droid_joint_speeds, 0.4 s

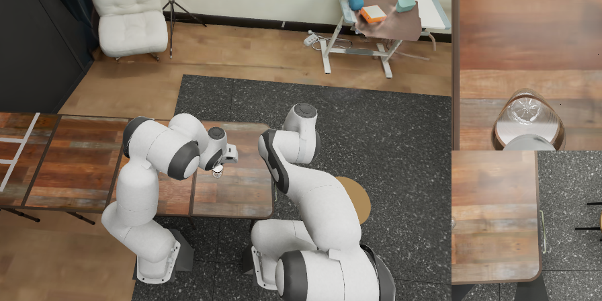R joints -1 -37 0 -160 1 121 46, 326 -253 446, -2 2 -100, -4 -100 -2, 78. L joints -31 24 0 -143 -2 166 16, 395 16 183, -1 0 -100, 0 -100 0, 33. Camera -142 -31 1355, 46 1 -89, 4 -100 2

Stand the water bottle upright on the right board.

[0.00, 0.00, 0.00, 0.00, 0.00, 0.00, 0.00, 0.00, 0.00, 0.09, 0.00, 0.03, 0.00, 0.06, 0.00, 0.65]
